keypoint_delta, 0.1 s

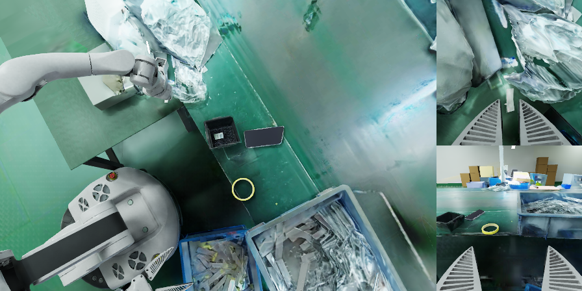R -121 1077 -248, 80 38 47, 51 1 -86, 119. L -212 1217 389, 2 100 7, 97 0 -25, 28. Camera 1247, 1 99 15, 100 -1 0

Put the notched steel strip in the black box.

L500506500495500499504500497
